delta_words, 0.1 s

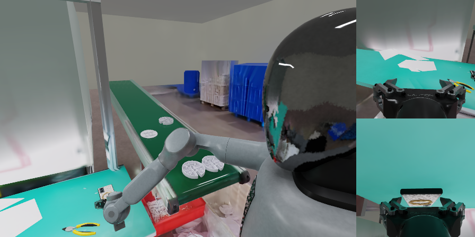R -359 678 758, -46 49 74, -86 -2 -51, 93. L -374 481 213, -72 26 64, 66 -1 75, 101. Camera 860, 0 31 95, 100 0 0

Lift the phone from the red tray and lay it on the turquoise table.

R right 0 open 8
